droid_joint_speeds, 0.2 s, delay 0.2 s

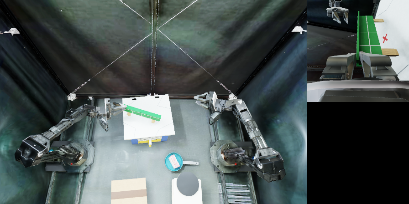R joints -80 -31 38 -114 -61 6, 253 -243 309, 29 86 -42, -14 -40 -91, 39. L joints 61 -22 49 82 -52 15, 218 159 278, 15 -97 -17, -22 13 -97, 5. Camera -223 18 1238, 45 -2 -90, 0 -100 2

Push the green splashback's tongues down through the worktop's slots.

[0.00, 0.00, 0.00, 0.00, 0.00, 0.00, 0.35, -0.17, 0.23, -0.06, -0.98, 0.32, 1.08, 1.00]
